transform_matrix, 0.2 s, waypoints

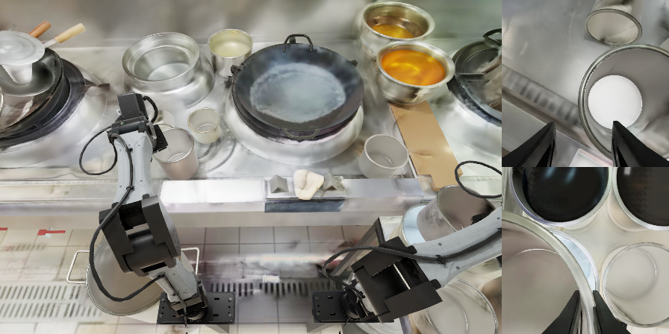R 84 -462 243, 9 -35 -93, -99 -16 -3, 10. L 407 356 203, 49 26 -83, 49 -87 1, 44. Camera -111 40 859, 56 2 -83, -1 -100 -3
right matrix: 0.137 -0.987 0.089 0.084 -0.923 -0.159 -0.350 -0.462 0.359 -0.034 -0.933 0.243; gripper: 0.010
left matrix: 0.723 0.490 0.486 0.407 0.416 -0.871 0.260 0.356 0.551 0.014 -0.834 0.203; gripper: 0.044

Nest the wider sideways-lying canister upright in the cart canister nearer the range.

right matrix: 0.139 -0.985 0.099 0.085 -0.915 -0.166 -0.369 -0.464 0.380 -0.039 -0.924 0.237; gripper: 0.000
left matrix: 0.719 0.496 0.486 0.407 0.426 -0.868 0.255 0.356 0.548 0.024 -0.836 0.203
